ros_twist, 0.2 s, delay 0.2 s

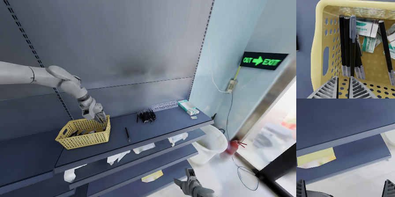R 331 -227 -267, 49 -1 -87, 1 -100 1, 119. L 555 365 102, 20 -15 -97, -31 93 -21, 16. Base. Camera 58 27 593, 86 0 -50, 0 -100 0

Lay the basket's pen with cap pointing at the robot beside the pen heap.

right_twist: {linear: {x: 0.000, y: 0.000, z: 0.000}, angular: {x: 0.00, y: 0.00, z: 0.00}}
right_gripper: {position: 0.119}
left_twist: {linear: {x: -0.027, y: 0.017, z: -0.072}, angular: {x: -0.29, y: 0.06, z: 0.15}}
left_gripper: {position: 0.016}
cmd_vel: {linear: {x: 0.000, y: 0.000}, angular: {z: 0.00}}
